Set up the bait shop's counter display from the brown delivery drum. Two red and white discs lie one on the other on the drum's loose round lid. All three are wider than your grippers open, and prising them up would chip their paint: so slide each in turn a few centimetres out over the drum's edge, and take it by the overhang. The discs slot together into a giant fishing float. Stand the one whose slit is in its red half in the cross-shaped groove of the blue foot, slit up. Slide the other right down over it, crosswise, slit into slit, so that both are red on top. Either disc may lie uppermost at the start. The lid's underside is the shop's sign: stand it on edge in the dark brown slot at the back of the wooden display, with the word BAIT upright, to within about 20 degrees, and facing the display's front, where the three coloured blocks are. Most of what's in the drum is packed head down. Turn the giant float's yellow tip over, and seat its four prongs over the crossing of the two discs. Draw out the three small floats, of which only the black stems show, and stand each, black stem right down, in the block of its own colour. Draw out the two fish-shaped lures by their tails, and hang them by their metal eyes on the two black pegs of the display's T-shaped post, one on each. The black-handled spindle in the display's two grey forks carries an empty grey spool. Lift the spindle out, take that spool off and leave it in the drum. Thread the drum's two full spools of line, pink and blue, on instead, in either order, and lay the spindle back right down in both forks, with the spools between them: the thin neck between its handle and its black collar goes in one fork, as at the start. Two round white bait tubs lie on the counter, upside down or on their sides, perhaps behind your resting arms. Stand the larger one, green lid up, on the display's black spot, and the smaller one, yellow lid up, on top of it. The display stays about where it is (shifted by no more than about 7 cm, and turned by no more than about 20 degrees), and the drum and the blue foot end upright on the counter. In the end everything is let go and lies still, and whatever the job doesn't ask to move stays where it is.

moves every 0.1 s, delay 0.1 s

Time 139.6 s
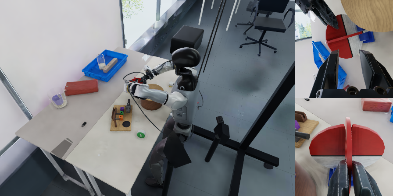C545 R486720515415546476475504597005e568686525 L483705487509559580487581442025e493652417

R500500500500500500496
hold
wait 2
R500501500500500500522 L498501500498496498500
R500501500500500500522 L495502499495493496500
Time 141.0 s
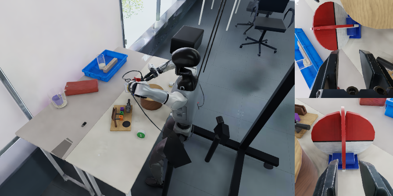C545 R497718519415549478476502597026e576678525 L480708485502571570514569430025e493651417

R517483491516492515500 L500502496494492492500e499502496
R514484492519492516500 L501501497494492492500
R514486491519492516500 L503501496494492491500
R515488491519493515500 L503501495494493491500
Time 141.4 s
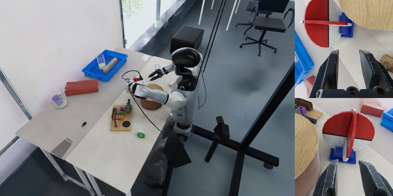C545 R505715518410539481470476592026e582671523 L480710482503577564529560426025e493651416

R516489491519492515500 L504500495494493491500
R516490490519492515500 L503500495494493491500
R517491491519492514500 L504500495493493490500
R518494493519493513500 L505500495494493490500
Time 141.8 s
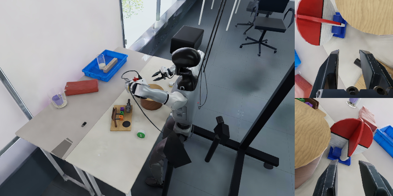C545 R510713516407530481468454583026e586669521 L481710481507581559540552425025e493650416

R518494493519493513500e521510489 L506499495494494490500
R519496493518494513500 L506499494494494490500
R521499493518494511500 L506499494494494490500
R521500492519494510500 L507499495494494490500
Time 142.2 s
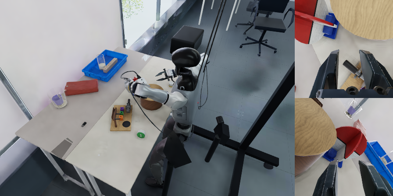C545 R515710515404519480472432568026e593672517 L483710479513584553552541425025e494650417

R521500492519494510500 L508498495494494489500
R522500492518494510500 L509497495495494489500
R522501492518494510500 L510497495495495489500
R523501492518494510500 L510497495495495489500
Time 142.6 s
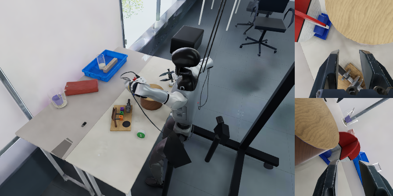C545 R522707512403509476481413545026e600677511 L487710476521585548562526426025e494649416

R522501491518494510500 L509496495495495489500
R523501491517493509500 L510495496495496489500
R521502492516494508500 L510494497496496489500e499502496
R519502493514495507500 L509494498497497490500e499502496
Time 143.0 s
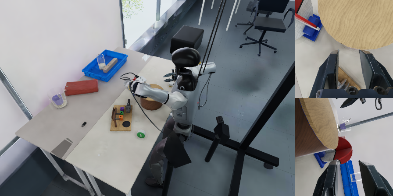C545 R528706510404502470490404526026e603681506 L489709475529585545568515429025e494649416

R516502494511496506500 L508494499498497492500
R510501496506497503500 L506497500499499495500
R508501496504498502500 L505497500499499496500
R508500497504499503500 L505496500499499496500
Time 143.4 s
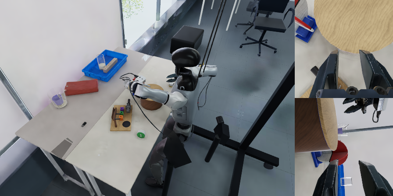C545 R532705509406500466495401513026e605684502 L492708474534583544572508431025e494650415

R510500496505499504500 L505497499499498495500
R510500495506498504500 L505496499499499495500
R509500495506497504500 L505496499499499495500
R506500496503498502500 L504497500499499497500
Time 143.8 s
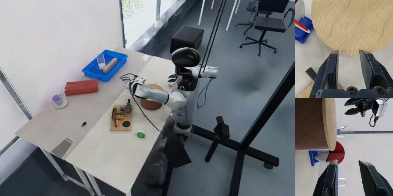C545 R535705508407498464500400505026e606685500 L493707474538582543573503432025e494650415

R504500497 L502497501
R502500497 L501498501
R502500498 L501497501
R502500498 L500497501
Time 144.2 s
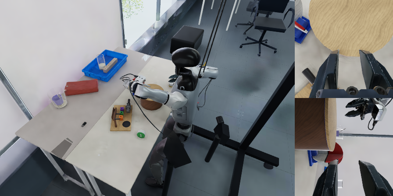C545 R535705508407498463501400503026e606685500 L493707474538582543574501432025e494650415

R502500498 L500497501
R502500498 L500498502
R502501498 L500498502
R502501498 L500498502
R502501498 L500498501
R501500498 L500498501
R501500498 L500498501
R501500498 L500498501
R501500498 L500498501
L500498501
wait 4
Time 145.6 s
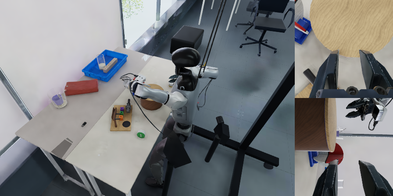C545 R535705507407498463501400505026e606685500 L493707474538582543573502432025e494649415

hold
L500503500
L500506501
L500507501
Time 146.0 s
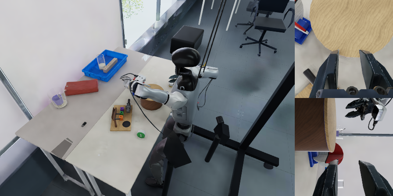C545 R535705507407497464501400505026e607685499 L493707474538582544574502432025e494650415

L500509500
L499510500
L499511499
L499511499
